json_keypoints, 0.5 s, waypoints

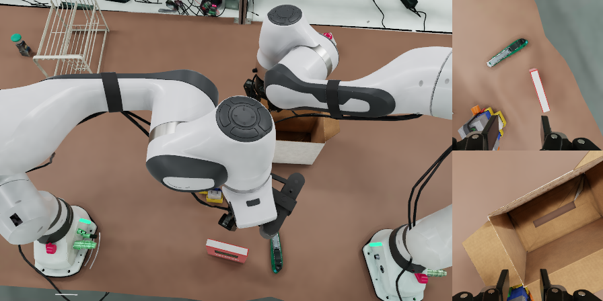R 343 -76 277, 0 1 -100, -42 -91 -1, 36. L -11 -26 412, -6 -6 -100, -89 46 3, 48. Camera -200 1 1110, 43 3 -90, 8 -100 1
{"right": {"points": [342.8, -77.4, 396.9, 355.1, -51.0, 277.2, 331.3, -101.6, 276.7]}, "left": {"points": [-3.3, -18.9, 531.9, -40.8, -10.2, 413.3, 19.3, -41.4, 411.4]}}

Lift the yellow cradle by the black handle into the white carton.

{"right": {"points": [295.8, -35.8, 394.6, 291.3, -8.5, 274.6, 300.3, -63.3, 274.6]}, "left": {"points": [-88.4, 8.5, 365.4, -122.1, 15.7, 245.5, -55.0, 3.0, 245.3]}}
